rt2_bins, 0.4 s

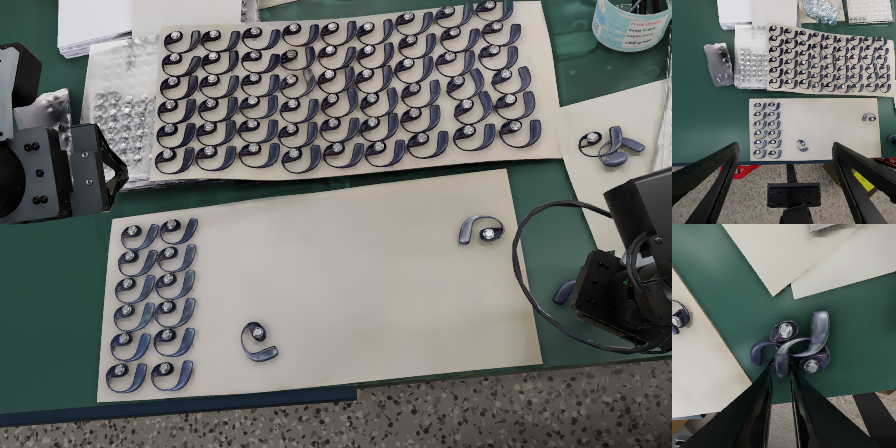R 191 -179 25, 21 21 -96, -44 -85 -28, 22. L 271 292 311, 47 -2 -88, -1 -100 2, 98. Camera 7 -22 732, 41 16 -90, -4 -98 -20

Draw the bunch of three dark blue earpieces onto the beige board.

0 130 127 127 128 128 128 201 128 128 128 128 128 128 0
